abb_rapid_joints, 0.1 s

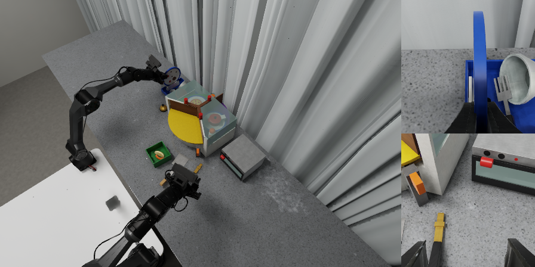R joints 6 60 -61 10 42 -8, 307 -229 207, 77 24 -59, 30 -96 -1, 49. L joints 6 120 -104 -13 27 14, 587 369 119, 81 0 -59, -1 -100 -1, 7. Camera 111 -516 1065, 34 41 -84, 77 -64 0
T_ROB_R: MoveAbsJ [6.5,59.8,-60.9,9.8,41.5,-8.5], vmax, fine, tool0;
T_ROB_R: g_MoveTo 48.8;
T_ROB_L: MoveAbsJ [6.4,119.8,-104.4,-13.0,27.3,14.0], vmax, fine, tool0;
T_ROB_L: g_MoveTo 6.7;

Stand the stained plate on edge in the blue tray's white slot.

T_ROB_R: g_MoveTo 49.6;
T_ROB_L: MoveAbsJ [6.3,120.1,-103.1,-13.7,25.7,15.0], vmax, fine, tool0;
T_ROB_L: g_MoveTo 0.0;
